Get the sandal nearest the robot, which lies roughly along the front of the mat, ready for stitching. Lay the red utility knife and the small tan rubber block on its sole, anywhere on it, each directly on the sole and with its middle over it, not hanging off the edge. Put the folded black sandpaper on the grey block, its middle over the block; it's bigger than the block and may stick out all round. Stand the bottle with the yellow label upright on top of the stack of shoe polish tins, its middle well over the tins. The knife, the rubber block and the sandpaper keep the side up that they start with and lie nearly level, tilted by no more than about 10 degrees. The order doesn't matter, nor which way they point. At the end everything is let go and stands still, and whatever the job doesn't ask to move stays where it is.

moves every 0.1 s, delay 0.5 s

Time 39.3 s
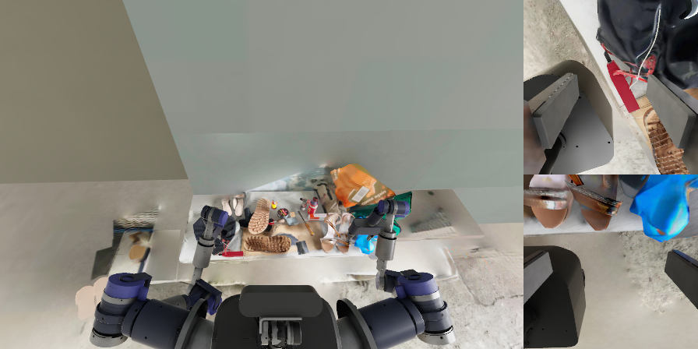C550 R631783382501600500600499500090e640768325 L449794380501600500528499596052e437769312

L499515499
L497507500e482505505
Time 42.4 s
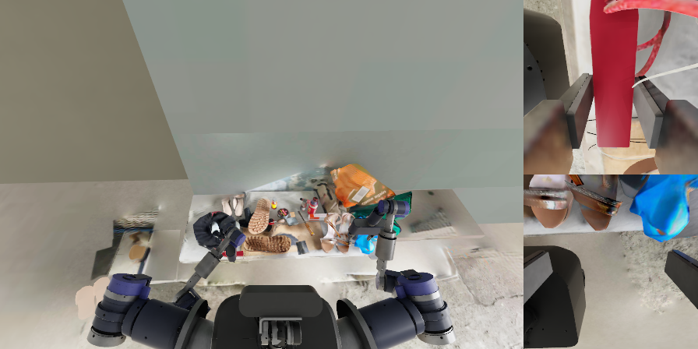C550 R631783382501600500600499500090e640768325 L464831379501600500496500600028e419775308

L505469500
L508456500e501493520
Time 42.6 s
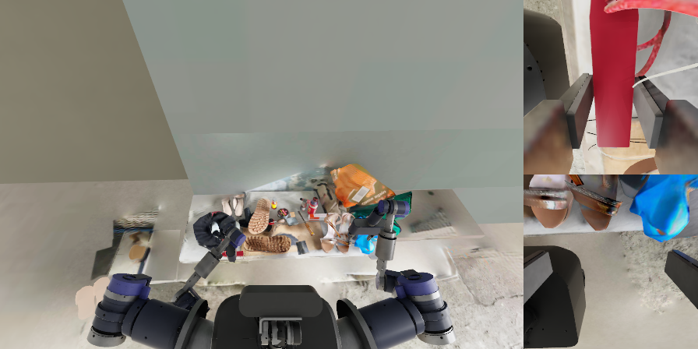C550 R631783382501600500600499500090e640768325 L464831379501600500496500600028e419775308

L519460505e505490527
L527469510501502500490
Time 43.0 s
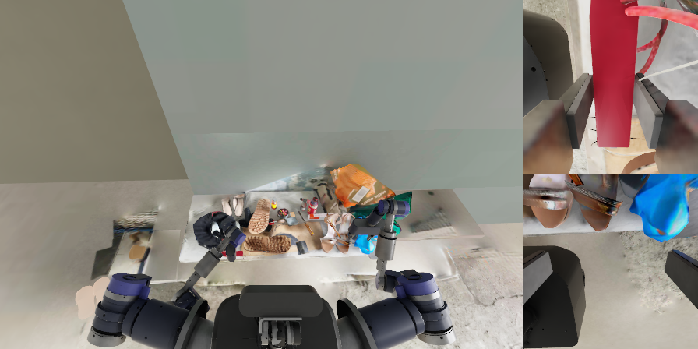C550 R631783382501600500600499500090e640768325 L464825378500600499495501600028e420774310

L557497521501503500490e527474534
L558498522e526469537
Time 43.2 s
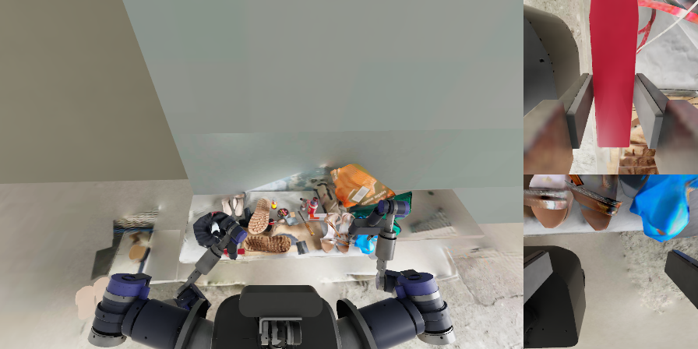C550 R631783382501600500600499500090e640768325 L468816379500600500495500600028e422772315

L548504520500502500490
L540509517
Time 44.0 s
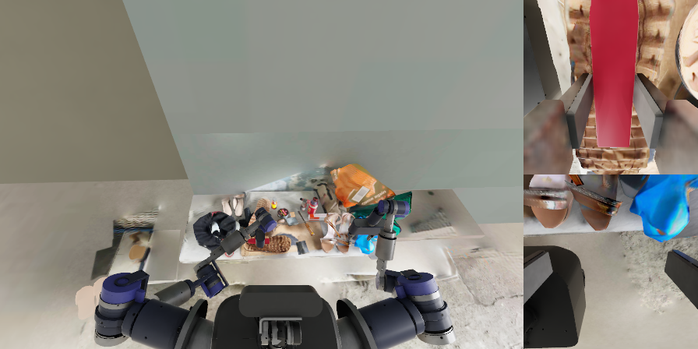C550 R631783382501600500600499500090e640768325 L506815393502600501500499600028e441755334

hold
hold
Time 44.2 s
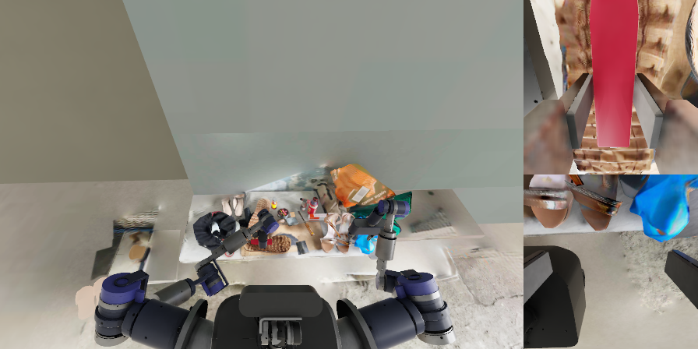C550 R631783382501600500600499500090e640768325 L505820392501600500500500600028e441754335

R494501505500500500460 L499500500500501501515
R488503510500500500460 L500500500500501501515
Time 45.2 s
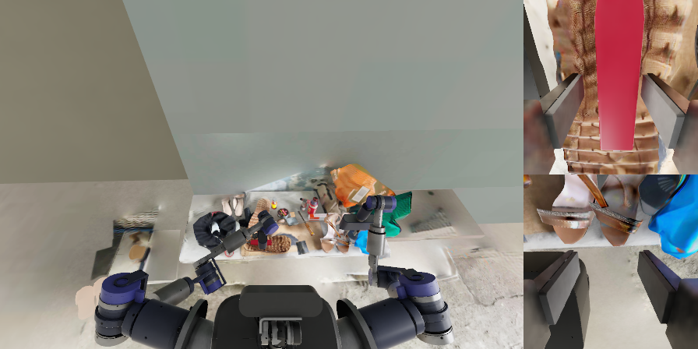C550 R617786394501600503600499501045e629767331 L505820393500600500501500600044e439753337

R450509539504497501500 L462472492
R449509539504497500500 L451481489
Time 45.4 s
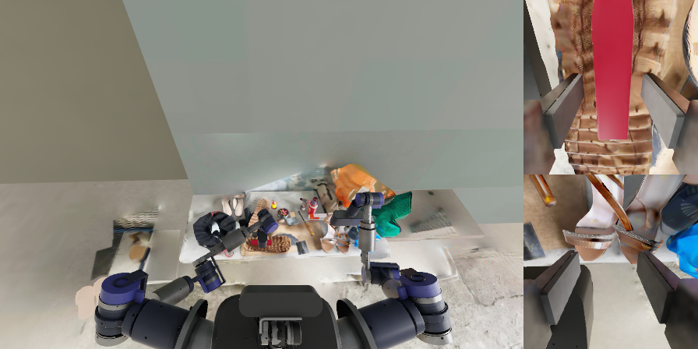C550 R606788402500600506600500503045e622766334 L505815392500600500501500600044e439753339

R450509539505498500500 L447489488
R450509538505498501500 L449492488
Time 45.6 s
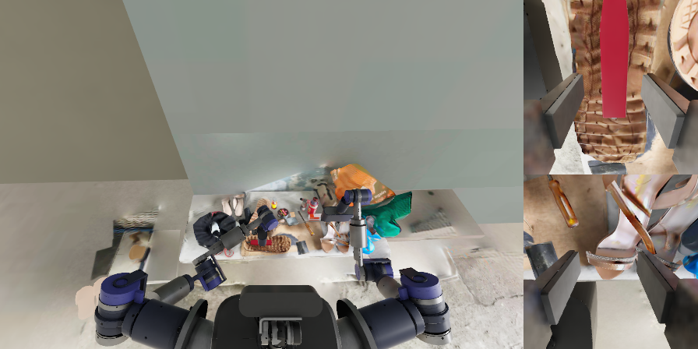C550 R596791410500600509600500504045e615765337 L503805392500600500501500600044e438752340

R452513536504497501500 L458494490
R454516535503498501500 L466496492
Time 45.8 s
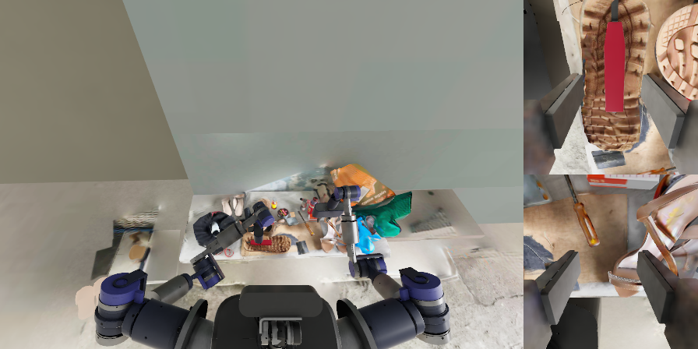C550 R586793418499599512600500506045e609762340 L496798391501600501501499600044e433754340

R468523525 L478497494
R481529514 L487499496e495505494
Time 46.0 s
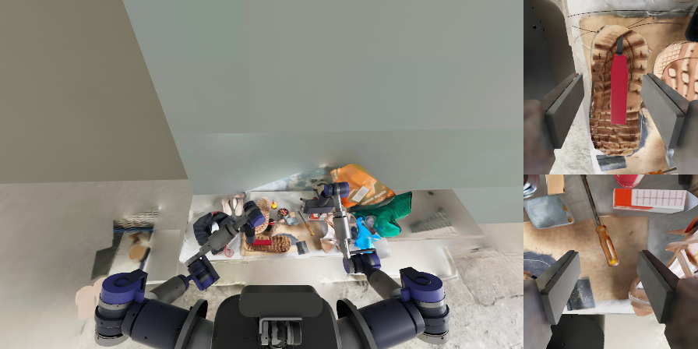C550 R575795426499599515600500508045e603759343 L485795389501600501501499600044e426758339

R492524505 L495500497e501503495
R498515501 L500500498
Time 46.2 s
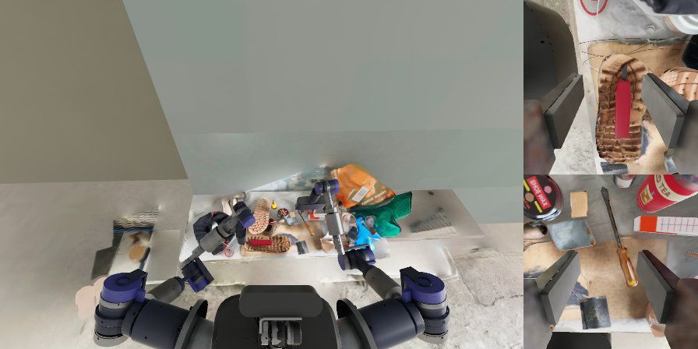C550 R565798434498598518600500510045e597755346 L475794387500600500500500600044e420760337

R500507500
hold
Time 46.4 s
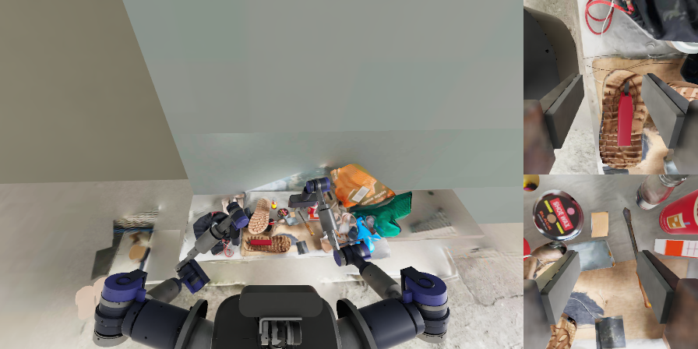C550 R556802440497598520599501511045e593752348 L469793386500600501500499600044e417762336

hold
hold
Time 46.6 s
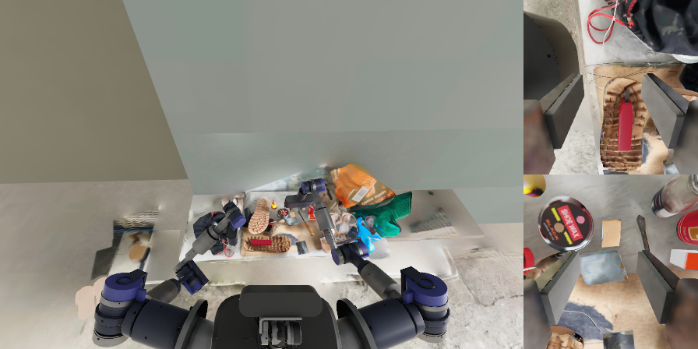C550 R555808440497598519599501511045e592751348 L468793385500600500500500600044e416762335

R502505501498500499500
R503511502496501499500
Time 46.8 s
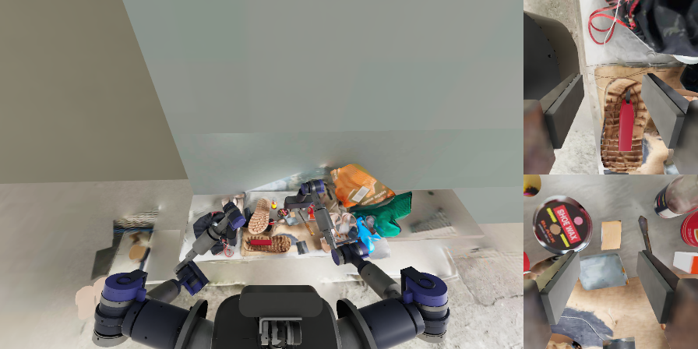C550 R555809441497598520599501511045e592751348 L468793385500600500500500600044e416763335

R504521503494501499500
R504527505493502499500
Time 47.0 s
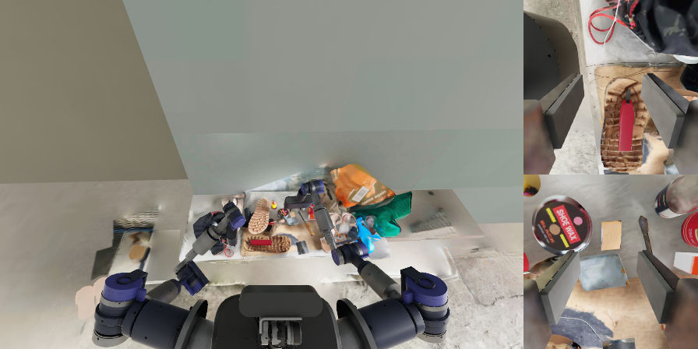C550 R555809441497598520599501510045e592751348 L468793385500600500500500600044e416763335

R503523504495501499500
R501516504
R500512502
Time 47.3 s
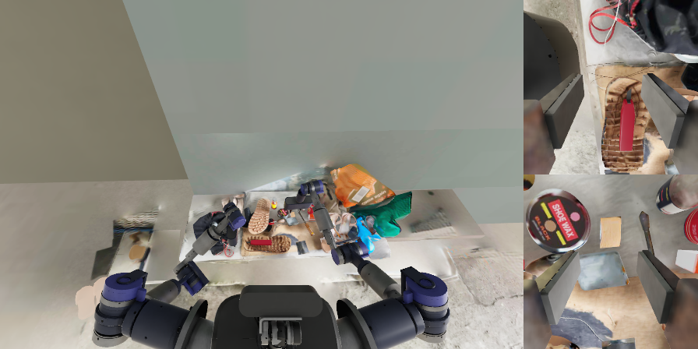C550 R555813441498599516599500510045e592750349 L468793385500600500501500600044e417763335

R500508501
R500504501
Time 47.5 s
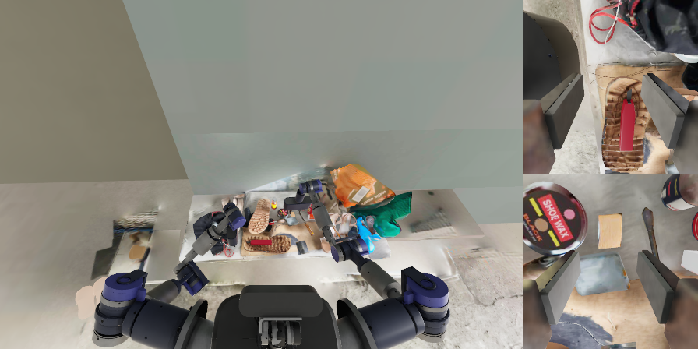C550 R556819441499599511600500509045e591747352 L468793385500600500501500600044e417763335

hold
hold
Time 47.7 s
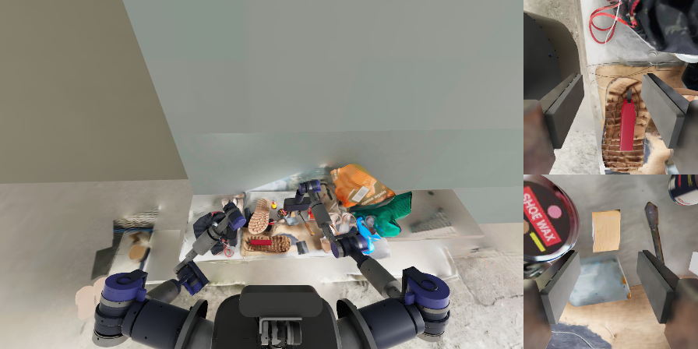C550 R556822442500599510600500509045e591745354 L469793385500600500501500600044e417763335

hold
hold
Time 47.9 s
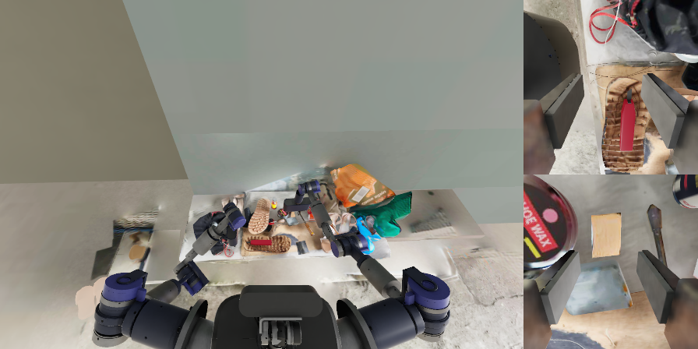C550 R556824442500599510600500509045e591745354 L469793385500600500501500600044e417763335

R501501500
R501502500
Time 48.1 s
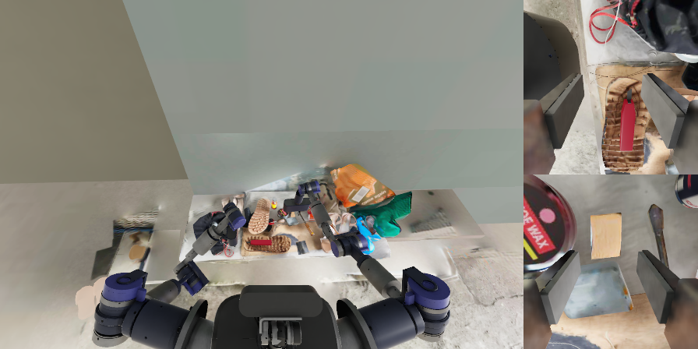C550 R556824442500599510600499509045e591744354 L469793385500600500501500600044e417763335

R501503501
R501503501500501501500
R501503500
R501502500
hold
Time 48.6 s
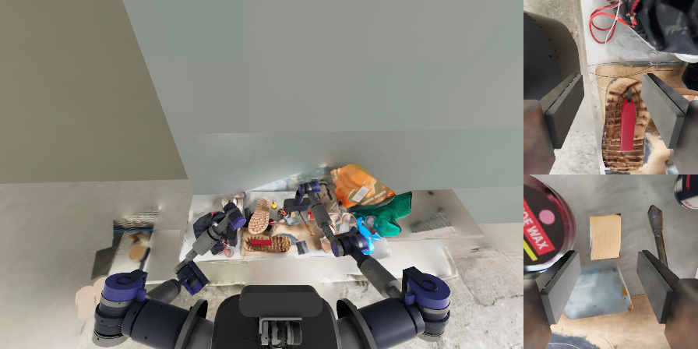C550 R556824443500599510600500509045e591744354 L469793385500600500501500600044e417763335

R500502500
R500502500
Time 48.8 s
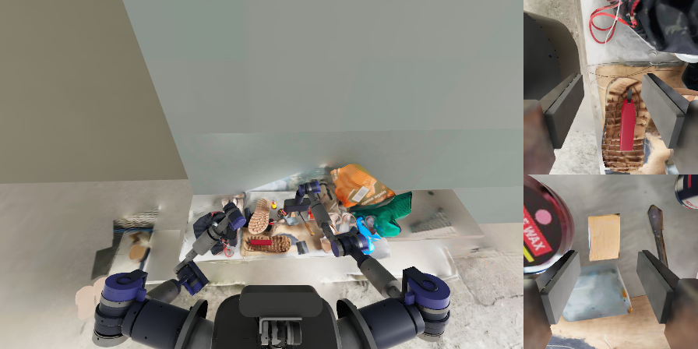C550 R557825443499599510600500509045e591744354 L469793385500600500501500600044e417763335

R500502501
R500503501
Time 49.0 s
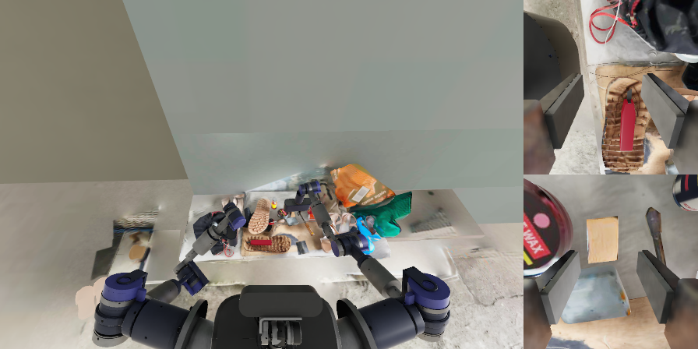C550 R557825443499599510600500508045e591744354 L469793385500600500501500600044e417763335

R500503500
R500500500
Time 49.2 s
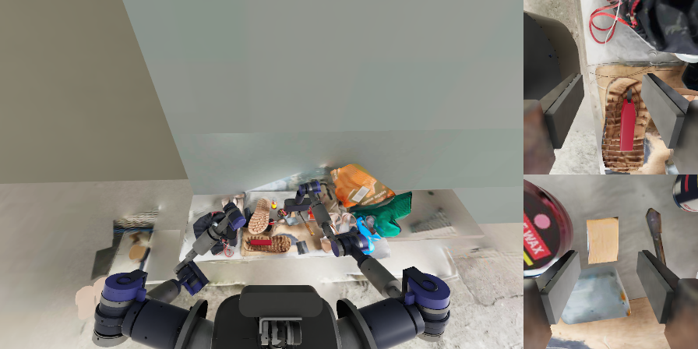C550 R557825443499599511600500508045e591744354 L469793385500600500501500600044e417763335

R500500500
hold
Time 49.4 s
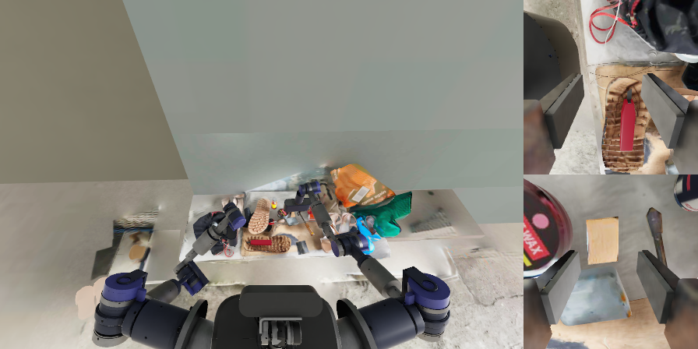C550 R557826443499599510600500508045e591744355 L469793385500600500501500600044e417763335

hold
R501500501
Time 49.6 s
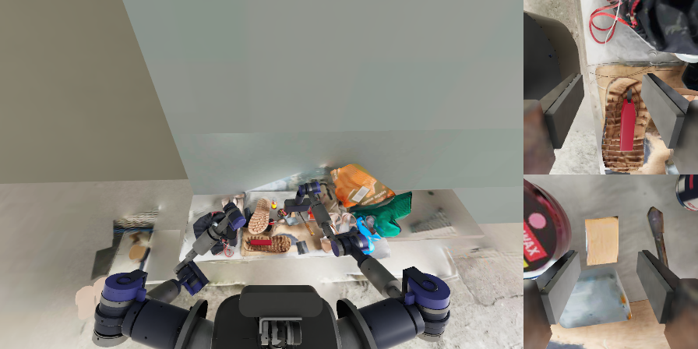C550 R557826443499599510600500508044e591744355 L469793385500600500501500600044e417763335

R501500502
R501500502
R500500502
R501500503
R501500502
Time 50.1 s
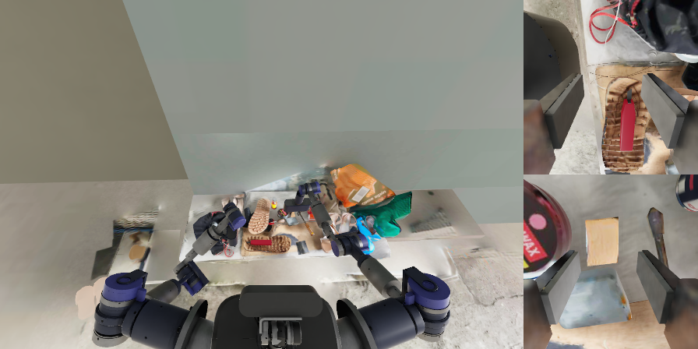C550 R557826443499599510600500508044e591744355 L469793385500600500501500600044e417763335

R501501501
R500502501
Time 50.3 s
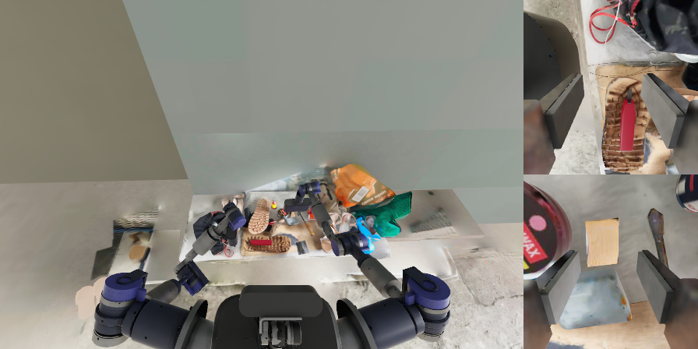C550 R557826444499599510600500508044e591744355 L469793385500600500501500600044e417763335

R500503501
R500502500
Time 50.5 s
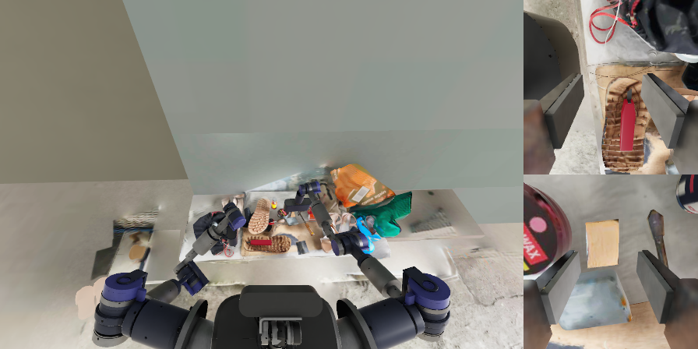C550 R557826444499599510600501508044e591743356 L469793385500600500501500600044e417763335

R501502500
R500503500
